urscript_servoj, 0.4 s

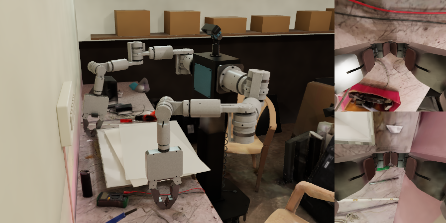R joints -1 80 1 -29 83 78 -67, 737 -326 10, 23 -2 -97, 97 -9 23, 15. L joints -6 43 8 -76 -95 88 68, 553 562 4, -1 0 -100, -99 14 1, 15. Torso joints 169. Base. Camera 975 1635 876, -35 -87 -34, -93 37 0
servoj([-0.0144, 1.3906, 0.0206, -0.5132, 1.4532, 1.3618, -1.1697]) # right
rq_move(216) # right
servoj([-0.1024, 0.7540, 0.1393, -1.3218, -1.6602, 1.5366, 1.1805]) # left
rq_move(217) # left
set_torso([0.169])
set_base([0.000, 0.000, 0.0000])

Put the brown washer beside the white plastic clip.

servoj([-0.0157, 1.4073, 0.0268, -0.4749, 1.4507, 1.3618, -1.1915]) # right
set_base([0.000, 0.000, 0.0001])
